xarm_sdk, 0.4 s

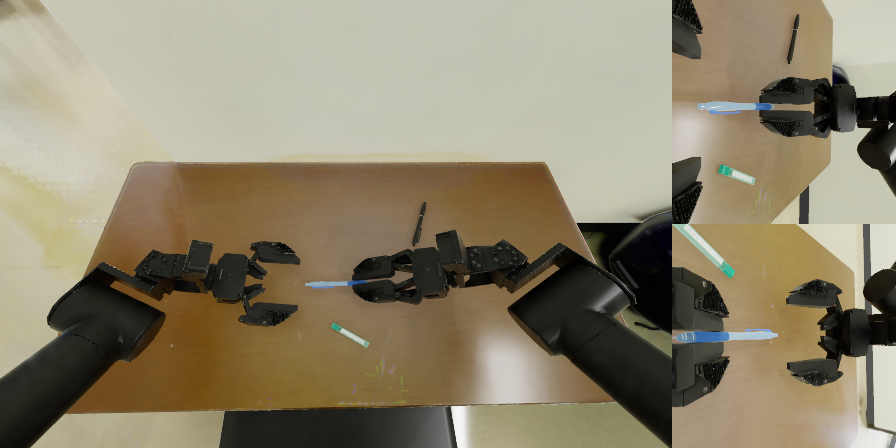R 330 -41 39, 0 89 -46, 100 -1 -1, 10. L 327 72 36, 0 -94 -35, -100 0 1, 82. Camera 209 12 544, 45 -1 -89, -1 -100 1
right.set_servo_cartesian([330.4, -41.1, 39.0, -179.3, -62.4, 88.9])
right.set_gripper_position(100)
left.set_servo_cartesian([327.3, 71.9, 36.1, 178.8, -69.7, -88.8])
left.set_gripper_position(850)

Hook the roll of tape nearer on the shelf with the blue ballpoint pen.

right.set_servo_cartesian([330.4, -41.0, 39.0, -179.3, -62.5, 88.8])
right.set_gripper_position(0)
left.set_servo_cartesian([327.4, 60.9, 34.3, 180.0, -70.0, -89.9])
left.set_gripper_position(541)
